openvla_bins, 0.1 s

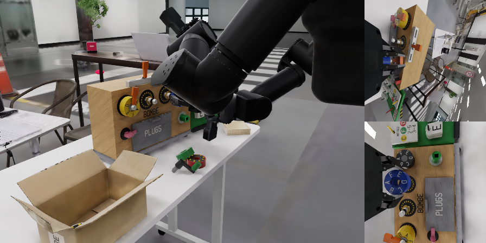R -12 -89 1107, -75 -23 62, -66 26 -70, 66. L -48 -192 1028, -50 26 82, 62 -56 55, 22. Camera 500, 0 -94 -33

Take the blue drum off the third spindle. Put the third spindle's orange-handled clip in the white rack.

129 128 127 128 128 128 60 128 128 128 128 128 128 0
